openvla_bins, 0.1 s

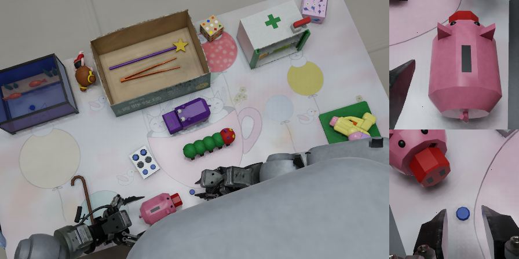R 9 159 1149, -60 20 78, 2 -97 26, 29. L -118 213 1112, 71 -20 67, 44 88 -20, 80. Camera 1221, 0 -22 -97

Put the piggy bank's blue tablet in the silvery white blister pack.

129 130 129 128 134 131 80 127 128 128 128 128 128 236
